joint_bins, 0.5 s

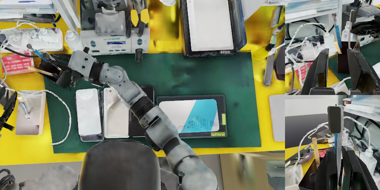R joints -63 14 25 47 12 -8 34, 310 211 148, 26 97 1, 97 -26 -2, 8. L joints -62 124 -126 -14 -101 -69 -40, 210 303 186, 91 -36 -19, -38 -92 -7, 25. Camera 134 -5 854, 12 -3 -99, 3 -100 3

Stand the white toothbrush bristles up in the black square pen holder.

129 129 128 134 127 122 128 72 128 128 128 128 128 128 128 80
